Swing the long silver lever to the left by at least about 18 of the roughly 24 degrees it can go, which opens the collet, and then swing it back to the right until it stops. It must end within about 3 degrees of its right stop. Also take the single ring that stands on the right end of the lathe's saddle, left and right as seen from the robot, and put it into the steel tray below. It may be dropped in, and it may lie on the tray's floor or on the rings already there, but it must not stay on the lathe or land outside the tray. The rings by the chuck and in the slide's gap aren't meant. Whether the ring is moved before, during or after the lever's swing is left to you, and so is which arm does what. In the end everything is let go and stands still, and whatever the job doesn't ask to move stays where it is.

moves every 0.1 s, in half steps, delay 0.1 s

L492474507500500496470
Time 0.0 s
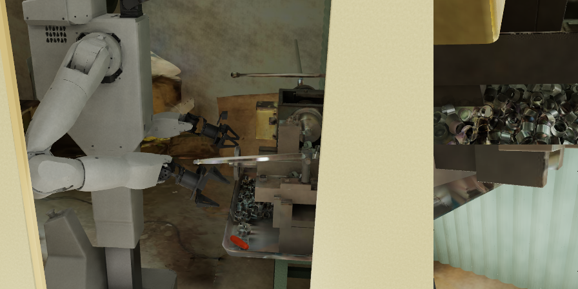C520 R505690648592540492539408495089e372647586 L522686770593536491489502401089e363677779

R498500504 L485448515499500493470
R498500504 L476414521497502487482
L469398529498502486500
L465392529498502486500
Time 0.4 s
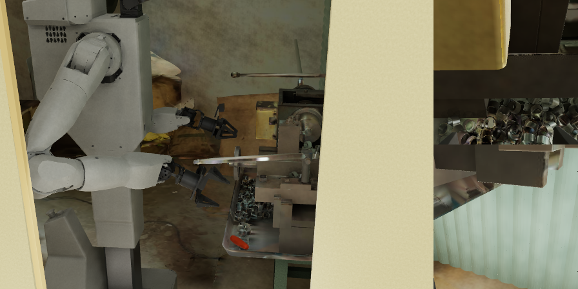C520 R505690648592540492539408495089e372647586 L519675773595530490489501401058e361676780

L465392529497502485500
L465392529497502485500
L466392527498502486500e477484522
L465392525499502484500e481486519
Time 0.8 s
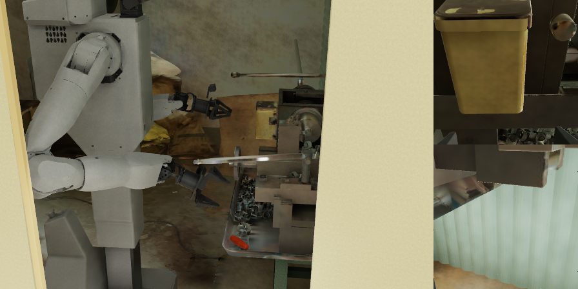C520 R505690648592540492539408495089e372647586 L513653779598519489488500401059e356673783

L465392525499502484500
L466394527497502485500
L466392527497502485500
L466392527497502485500
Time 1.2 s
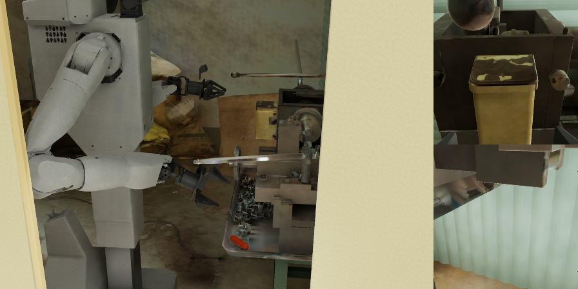C520 R505690648592540492539408495089e372647586 L507632785599508487487500401059e354672786

L467392525497502485500
L479434514498502490500
L493474501
L500498496
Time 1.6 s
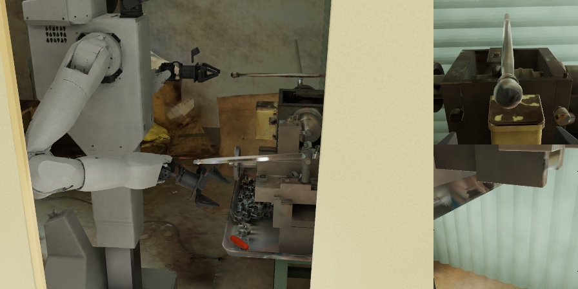C520 R505690648592540492539408495089e372647586 L501616790599499486486501401059e355672787

L501500498
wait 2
L528502494
L552502491
L546498494
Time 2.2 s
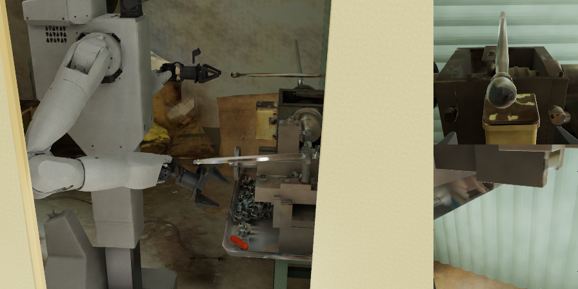C520 R505690648592540492539408495089e372647586 L504617788599500485485499401059e358674787

L538492500
L537500499
L539504495
L534496500502498501500
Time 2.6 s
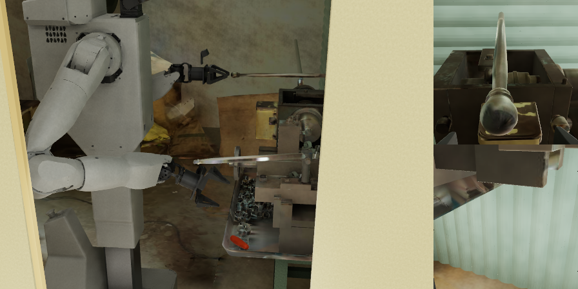C520 R505690648592540492539408495089e372647586 L511617787599500485485499401059e367678789

L525498499e534508522
L521498499e525504522
L519500498
L516500499
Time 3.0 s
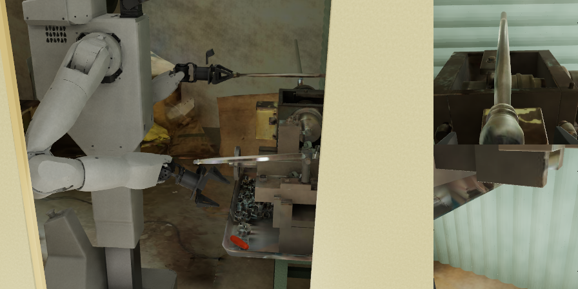C520 R505690648592540492539408495089e372647586 L517617787599501486486500401059e374680792

L516496499
L516500499
L513500500
L506500501500500500463
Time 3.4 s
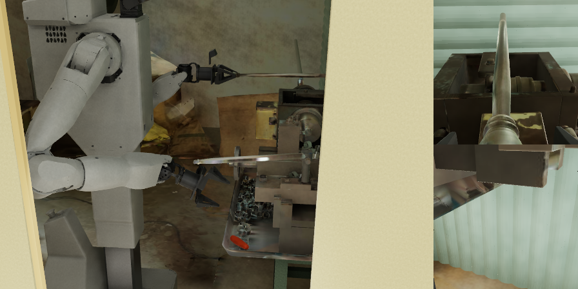C520 R505690648592540492539408495089e372647586 L520617786599500485485500401059e378681793

L502498501500500500463e500498513
L501500503500500500476e498496512
hold
hold
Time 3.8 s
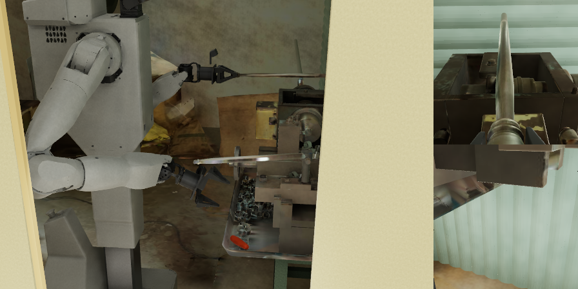C520 R505690648592540492539408495089e372647586 L520617787599501486486500401025e378680795

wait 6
L502500514500504500500
L505500530500508500500
L512500551500514500500
L516500565500518500500
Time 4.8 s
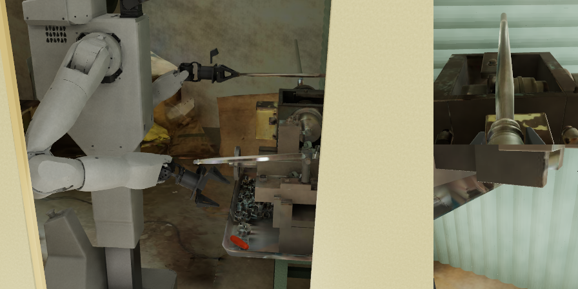C520 R505690648592540492539408495089e372647586 L521617791598501482482499402025e379680798

L513502549502514501500
L515502549502514501500e510480564
L519502555502518501500e513476570
L518502552500514500500
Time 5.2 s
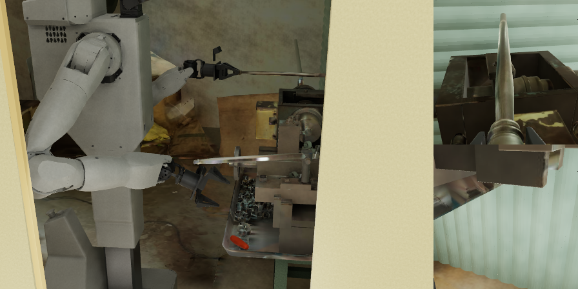C520 R505690648592540492539408495089e372647586 L524617801596500471471499404025e381677809

L521502551502512501500
L518502548500514500500
L520502549502514501500
L515502532504508502500
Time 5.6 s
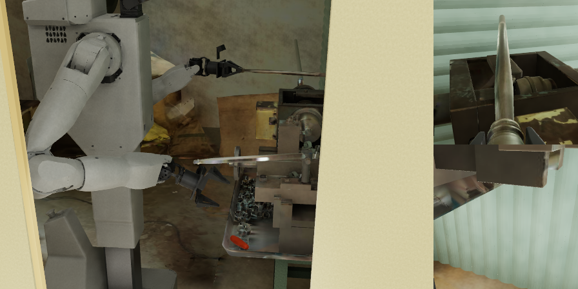C520 R505690648592540492539408495089e372647586 L527617810592499462462499408025e384674818

L513500523502506501500
L511498522500506500500
L513500523500508500500
L510502519501506503500
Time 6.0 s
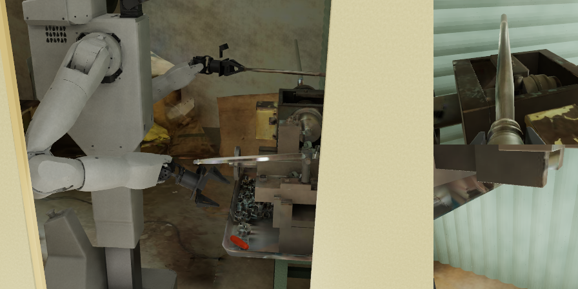C520 R505690648592540492539408495089e372647586 L529617817590500457457500410025e387671824

L510500516502504501500
L508500515500504500500
L508500515
L506502514500504500500
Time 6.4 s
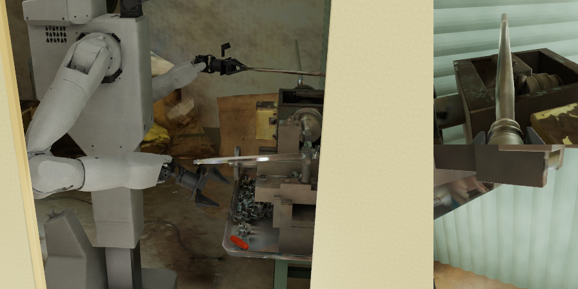C520 R505690648592540492539408495089e372647586 L531617820589500454454500411025e389669828

L505500512
L503502506
hold
hold
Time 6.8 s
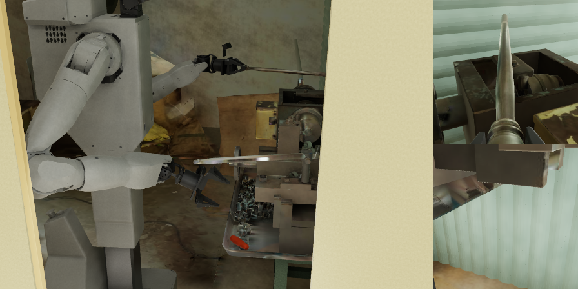C520 R505690648592540492539408495089e372647586 L532617822588500452452500412025e390669829

hold
L494500486501498503500
L486500470500494504500
L475500449499486502500
L469496430499482497500
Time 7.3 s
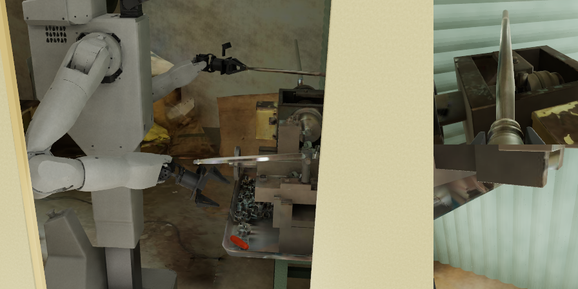C520 R505690648592540492539408495089e372647586 L531617820589502455455499411025e389670827

L471498435499486497500
L473500434498486499500
L475500435500482500500
L477498436500486500500
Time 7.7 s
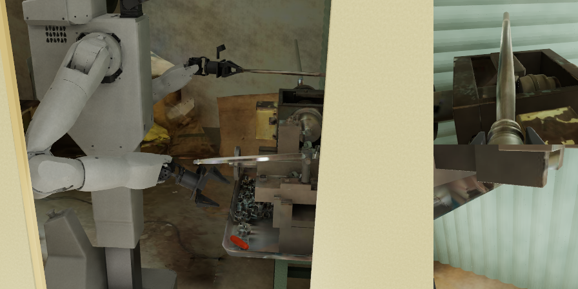C520 R505690648592540492539408495089e372647586 L526617808594501467467499406025e383674816

L479500433498488499500
L482498439500486500500
L482498439500486500500
L488498462498494499500
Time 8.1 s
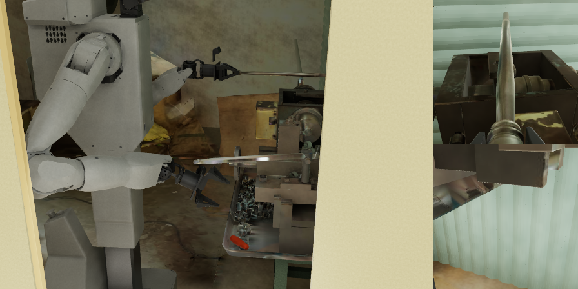C520 R505690648592540492539408495089e372647586 L523617796597501478478500403025e380678806

L491498473498494499500
L493498469500494500500e493500492
L492498467500494500500e494500495
L494498472500496500500
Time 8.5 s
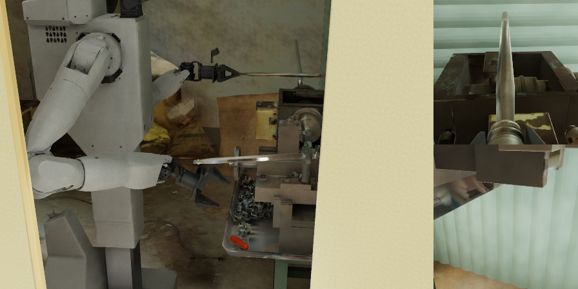C520 R505690648592540492539408495089e372647586 L521617790599501483483499401025e379679801

L495498479500496500500
L495498479500496500500
L496500482
L496500482500496500500e496500500
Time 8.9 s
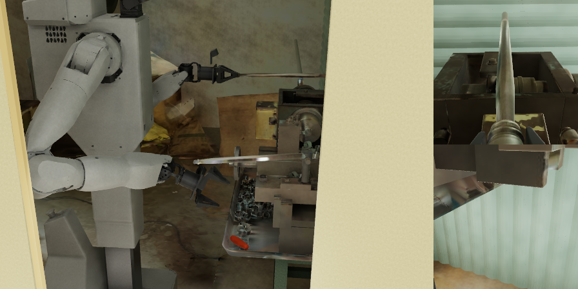C520 R505690648592540492539408495089e372647586 L521617787599501486486499401025e378679800

L495500479
L496500482
L496500482
L496498482
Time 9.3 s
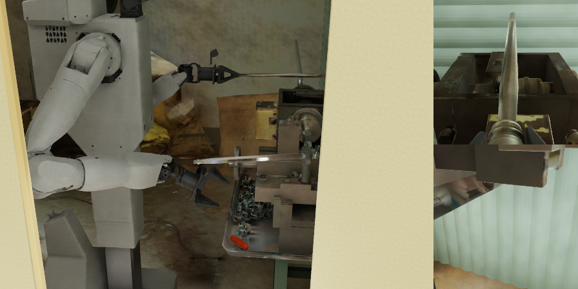C520 R505690648592540492539408495089e372647586 L521617787600501491491500400025e378679799

L496498482
L496500482
L496500482
L496498482
L496498482
L496500482
L494498486499504502538
L491498486499504502538
L470496498498502499526
L454500506498502499507
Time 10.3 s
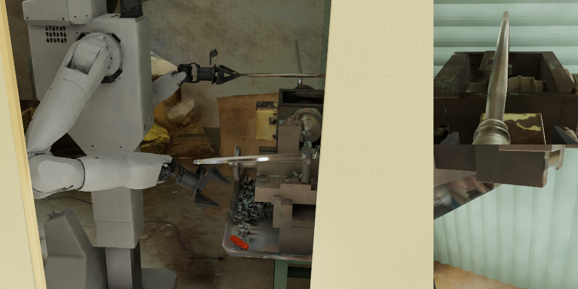C520 R505690648592540492539408495089e372647586 L520617784599501489489500401059e377679799

L459504506e442478508
L464506504e449478507
L467500503
L469496504
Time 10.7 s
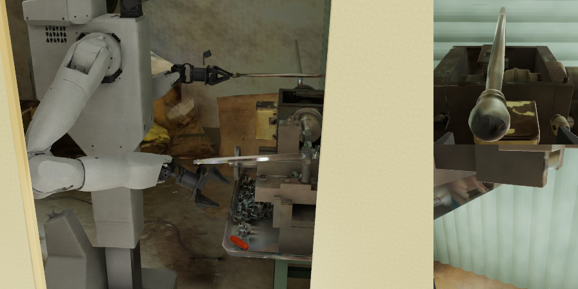C520 R505690648592540492539408495089e372647586 L513618785599502488488499401062e367676799

L472500501
L477500501
L481498502
L482498500
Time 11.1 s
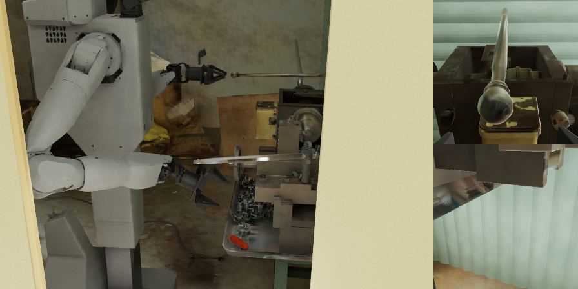C520 R505690648592540492539408495089e372647586 L508617786599502488488499401062e361673799

L481498502
L481498502
L487500500
L494498499
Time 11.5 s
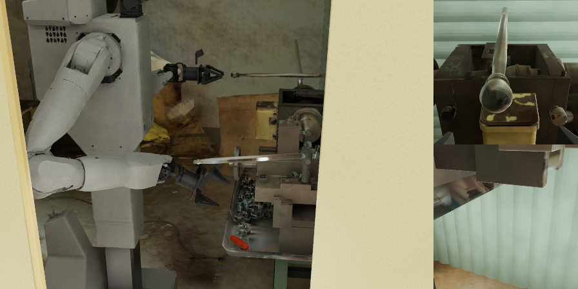C520 R505690648592540492539408495089e372647586 L505618787599502488488499401062e357671798

L496496498
L496496498
L498496499
hold
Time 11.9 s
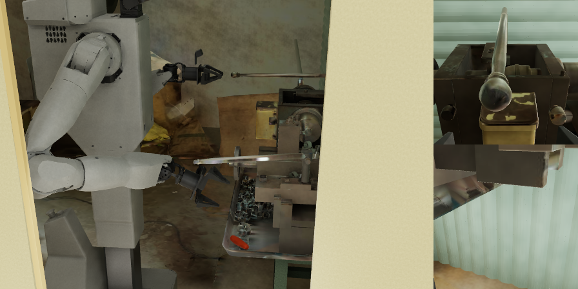C520 R505690648592540492539408495089e372647586 L505617786599502488488499401062e357671798

hold
hold
R504498505509502500465
R511496510516506499465
R518492518528510499478e476550555
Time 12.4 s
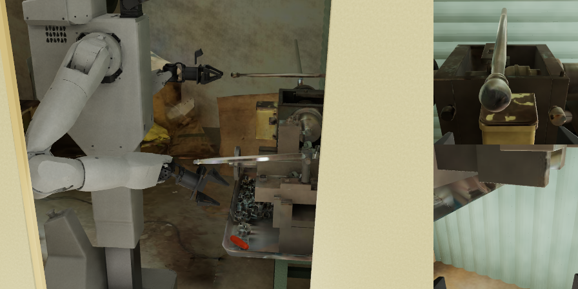C520 R506689648591540492540409492066e372649587 L505617786599502488488499401062e357671798

R519492528534512500500e470564575
R516496531538512500500
R515498532538512500500
R517496529538512501500
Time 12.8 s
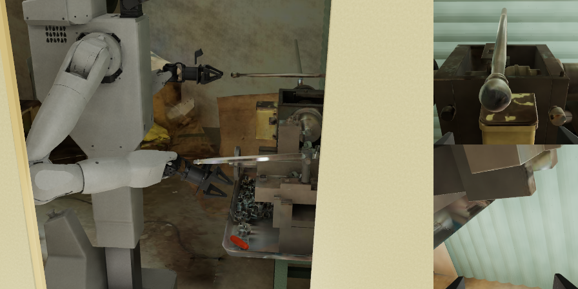C520 R510687652591541494537412469053e368659598 L505617786599502488488499401062e357671798

R521492524537512499500e485554585
R524488524535512498500e487554590
R520494531538512500500
R517498532540512501500
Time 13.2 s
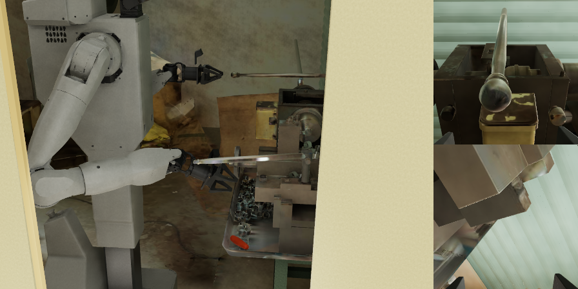C520 R514684656591540496532422447053e366668612 L505617786599502488488499401062e357671798

R521494529538512500500
R525490522537514499500
R523490525535512498500
R523488525535512498500
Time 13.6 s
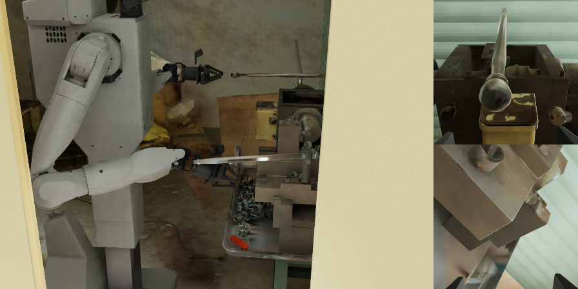C520 R517685662591542500529439426053e365675628 L505617786599502488488499401062e357671798

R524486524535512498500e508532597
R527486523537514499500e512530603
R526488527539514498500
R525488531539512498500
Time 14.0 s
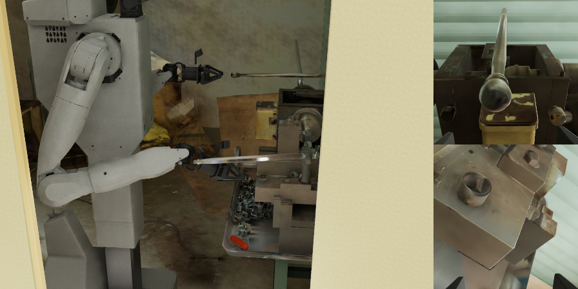C520 R521682665591541502521458412053e367681644 L505617786599502488488499401062e357671798

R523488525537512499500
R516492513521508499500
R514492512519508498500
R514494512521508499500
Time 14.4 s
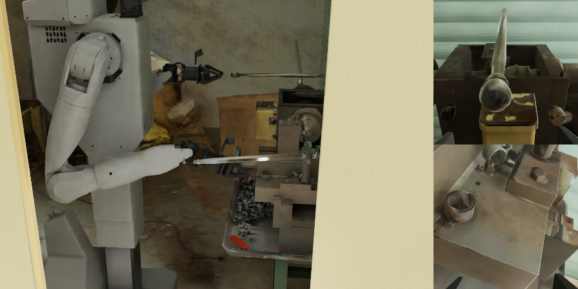C520 R525680670592540505515477404053e370683659 L505617786599502488488499401062e357671798

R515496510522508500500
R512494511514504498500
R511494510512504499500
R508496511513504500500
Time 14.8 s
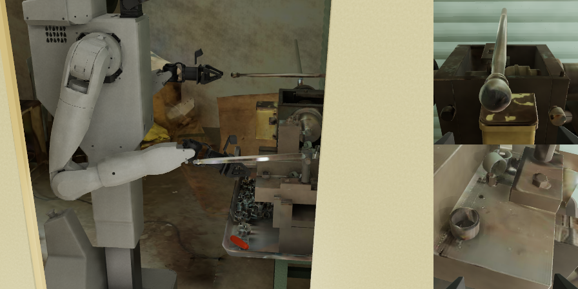C520 R527679672592539506511488401053e372684667 L505617786599502488488499401062e357671798

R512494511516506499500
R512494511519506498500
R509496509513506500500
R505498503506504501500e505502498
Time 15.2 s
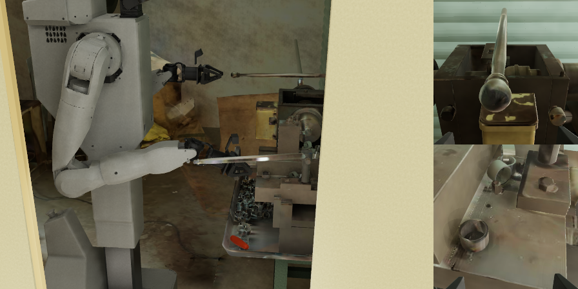C520 R529678674592538507508498400053e373684672 L505617786599502488488499401062e357671798

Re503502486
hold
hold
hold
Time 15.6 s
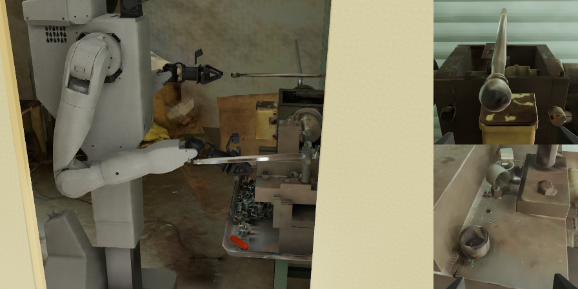C520 R529678674593537506507500400053e374684672 L505617786599502488488499401062e357671798

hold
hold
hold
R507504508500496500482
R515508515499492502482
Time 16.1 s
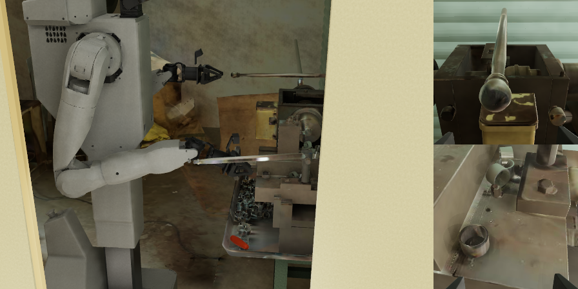C520 R530678674592538506507500400050e374684672 L505617786599502488488499401062e357671798

R523510521498490504490
R525508522498490504500
R523506521499490502500e527506469
R512502511500494500500e517504471
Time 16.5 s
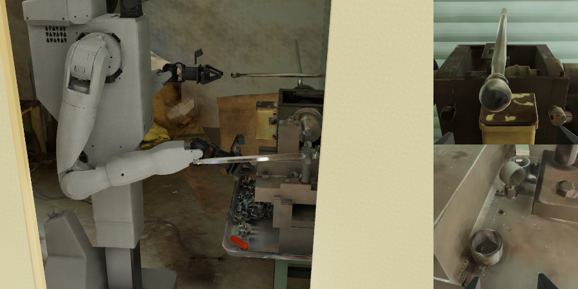C520 R534680678591540511512500401035e378685670 L505617786599502488488499401062e357671798

R511504506499494502500
R509506505
R511508510499496502500
R512502511500494500500
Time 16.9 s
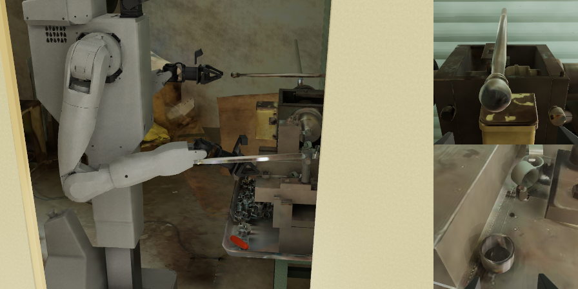C520 R536681680590541514515499401035e381686666 L505617786599502488488499401062e357671798

R511502513499494502500
R511504510499494502500
R508502506
hold
